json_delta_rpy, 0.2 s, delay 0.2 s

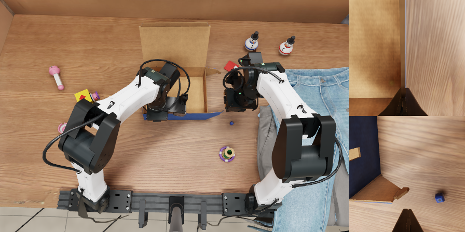R 314 -170 87, -4 29 -96, 6 -95 -29, 0. L 296 74 59, -2 1 -100, -100 -3 2, 2. Camera -8 6 910, 33 1 -94, 3 -100 0

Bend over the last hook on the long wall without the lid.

{"right": {"position": {"x": 3.8, "y": -0.6, "z": -19.3}, "rotation": {"roll": 0.1, "pitch": -0.4, "yaw": 0.2}}, "left": {"position": {"x": 0.0, "y": 0.6, "z": 0.0}, "grip": 0.00}}
